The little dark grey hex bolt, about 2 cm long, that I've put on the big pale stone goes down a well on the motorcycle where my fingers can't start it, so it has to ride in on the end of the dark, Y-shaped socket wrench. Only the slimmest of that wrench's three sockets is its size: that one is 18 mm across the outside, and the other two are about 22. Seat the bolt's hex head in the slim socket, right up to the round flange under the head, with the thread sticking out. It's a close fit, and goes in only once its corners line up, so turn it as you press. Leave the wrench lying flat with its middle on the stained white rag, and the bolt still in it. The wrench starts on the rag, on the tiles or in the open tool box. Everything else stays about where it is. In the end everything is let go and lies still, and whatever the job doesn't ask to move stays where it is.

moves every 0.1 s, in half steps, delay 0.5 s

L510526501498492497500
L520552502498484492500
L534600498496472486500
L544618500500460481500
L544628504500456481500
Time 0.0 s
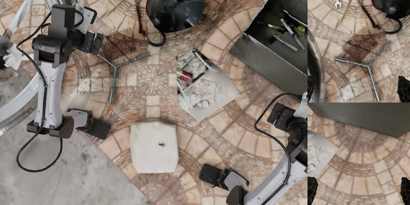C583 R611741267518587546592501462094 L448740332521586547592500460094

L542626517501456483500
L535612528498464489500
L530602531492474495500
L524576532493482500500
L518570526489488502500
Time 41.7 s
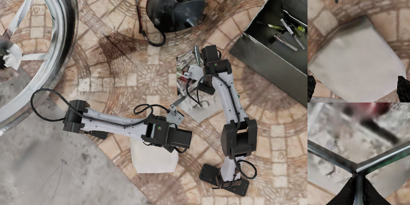C583 R557808303501600500539499592012 L510779252507599508579500438093

R507544489 L507480500499500491500
R508542486 L507480500499500491500
R508534486496504500490 L507478500499500491500
R509528483496504500490 L507480500499500491500
R508524482493504500490 L507480500499500491500
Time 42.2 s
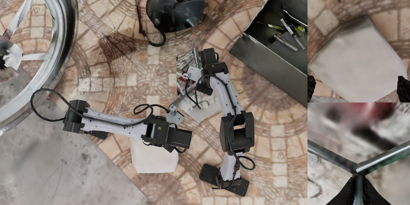C583 R557819304501600501539499592012 L509779252506599508579500438093

R508524482493504500490 L504482500500500493500
R508524482493504500490 L504482500500500493500
R508524482495504499490 L504482500498500492500
R508524482493504500490 L504482500498500492500
R508524482493504500490 L505482501499500494500
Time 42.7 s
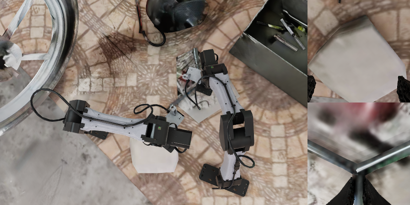C583 R557821304501600502539498592012 L510779252507599508579500438093

R508524482495504499490 L505482501500500493500
R508524482495504499490 L505482501500500493500
R508524482493504500490 L505484501500500493500
R508524482493504500490 L504484500499500494500
R508524482495504499490 L504484500499500494500
R508524482495504499490 L504484500499500494500
R508524482493504500490 L505484501499500494500
R508524482493504500490 L505484501499500494500
R508522482493504500490 L504486502499500494500
R508522482495504499490 L501488502
R508522482495504499490 L501488502
R508524482493504500490 L501490502
R508522482493504500490 L502490503
R508522482493504500490 L502492503
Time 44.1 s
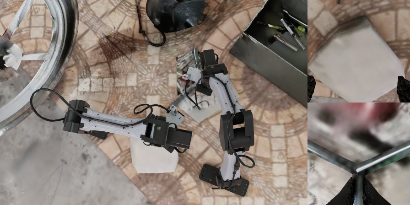C583 R557821304501600502539498592012 L510778252508599508579499438093

R508522482495504499490 L503492501
R508522482493504500490 L503492501
R508522482493504500490 L502492503
R508522482493504500490 L502492503
R508522482493504500490 L504492502
R508522482495504499490 L503492501
R508522482495504499490 L503492501
R508522482495504499490 L502490503
R508520482495504499490 L504492502
R508518482493504500490 L504492502
R508518482493504500490 L503492501
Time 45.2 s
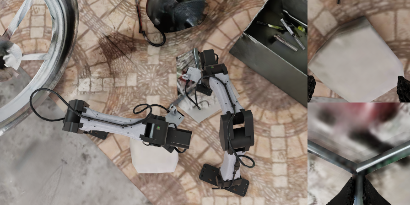C583 R557821304501600502540498592012 L510777252508599508579498438093

R508518482493504500490 L503492501
R508518482493504500490 L502492503
R508518482493504500540 L502492503
R508518482493504500540 L503492501
R507514484495502499540 L503492501
R497514467486500499540 L502492503
R496514463486500499539 L502492503
R492516451479498501520 L502492503
